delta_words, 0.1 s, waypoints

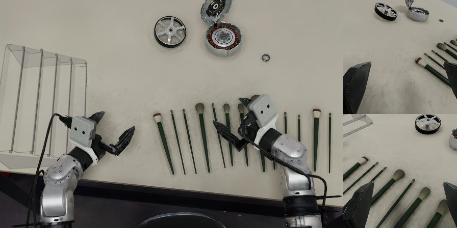R 115 784 388, -67 23 71, 73 6 68, 82. L -140 774 360, 55 23 80, 83 -18 -52, 82. Camera 849, -2 90 44, 100 2 0

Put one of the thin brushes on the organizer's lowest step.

R right 50 tipnear 3 cw 12 tipleft 2
